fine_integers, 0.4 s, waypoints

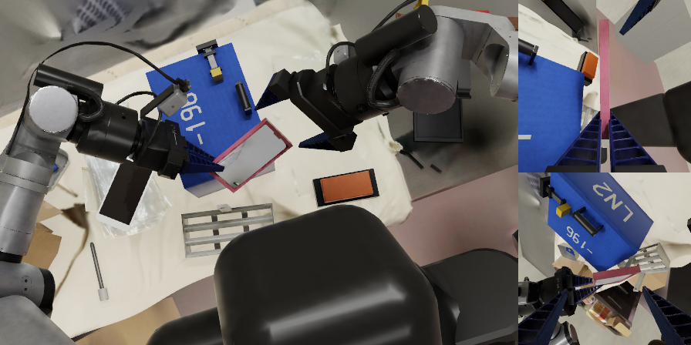R 322 -92 278, 16 56 -81, -67 -54 -50, 99. L 302 26 215, -41 -80 -44, -74 1 68, 11. Camera 125 9 1110, 16 -5 -99, -30 -95 0
32186,-9176,27767,-23213,9801,1064,9932,30202,2585,21518,16766,-11435,1537,1087

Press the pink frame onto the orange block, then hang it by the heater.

32166,-8403,27484,-23246,9718,1070,9846,31432,1515,22047,16456,-10283,1218,0
